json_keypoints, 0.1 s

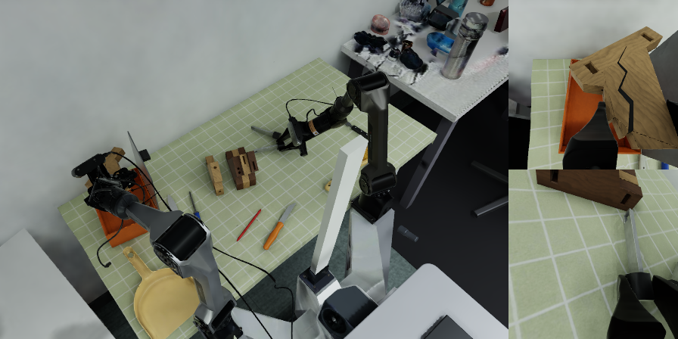R 363 -251 25, 49 57 -65, 87 -37 33, 28. L 442 313 206, 64 -24 -73, -14 -97 20, 64. Camera -321 443 1147, 47 -39 -79, -64 -77 0
{"right": {"points": [303.3, -320.5, 102.8, 341.9, -242.8, 16.6, 383.3, -260.2, 32.5]}, "left": {"points": [365.2, 341.8, 293.4, 436.2, 272.4, 214.0, 447.9, 353.8, 197.6]}}

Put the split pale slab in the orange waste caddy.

{"right": {"points": [304.2, -318.5, 102.1, 348.1, -243.5, 17.5, 379.7, -257.0, 29.7]}, "left": {"points": [369.3, 345.7, 270.1, 435.4, 282.9, 184.1, 448.2, 353.5, 173.0]}}
